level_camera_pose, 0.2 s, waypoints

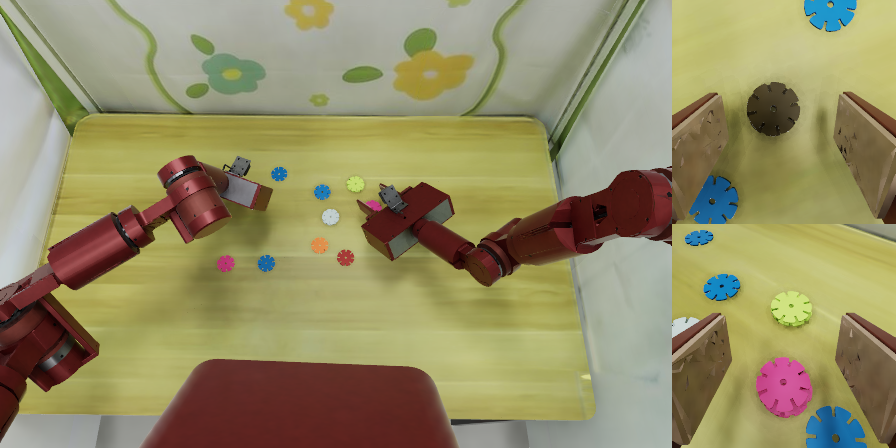R 72 879 411, -50 56 66, 79 0 61, 46. L -172 888 433, 15 92 35, 93 -1 -38, 48. Camera 930, 0 93 38, 100 0 0
R518720353450556566579500561046 L457722358515592535593499462048

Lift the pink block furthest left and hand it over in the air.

R518721352450557565579500561047 L455724346510597523593499463048
